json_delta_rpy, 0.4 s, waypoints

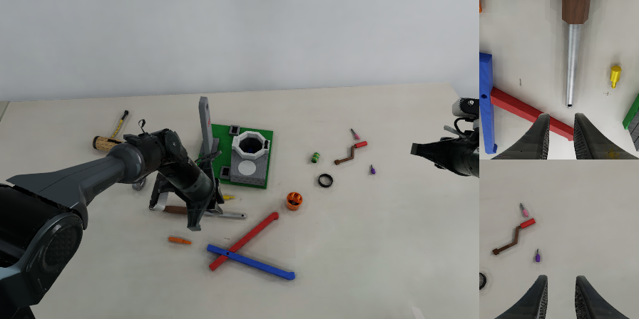R 332 -378 223, 66 -14 -74, -22 -97 -1, 23. L 311 60 79, -5 -39 -92, 98 -17 2, 21. Camera -2 27 714, 56 -3 -83, -5 -100 0

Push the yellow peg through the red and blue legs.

{"right": {"grip": 0.25}, "left": {"position": {"x": 51.5, "y": -3.6, "z": -16.6}, "rotation": {"roll": -6.2, "pitch": 2.4, "yaw": 9.0}, "grip": 0.20}}
